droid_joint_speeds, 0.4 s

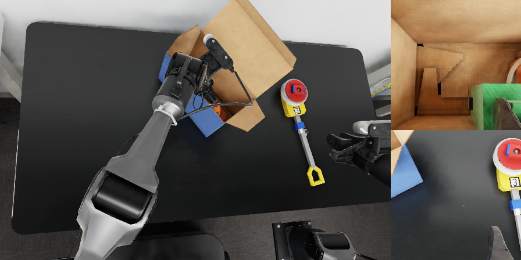R joints -8 54 -49 7 51 -11, 252 -314 279, 62 2 -79, 2 -100 0, 30. L joints -31 127 -112 -15 52 30, 452 -31 165, 27 -41 -87, -85 -53 -2, 18. Camera 163 197 850, 22 -27 -94, -12 -96 25

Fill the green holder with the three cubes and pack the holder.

[0.00, 0.00, 0.00, 0.00, 0.00, 0.00, 0.70, 0.00, 0.01, 0.06, -0.01, -0.07, 0.00, 0.64]
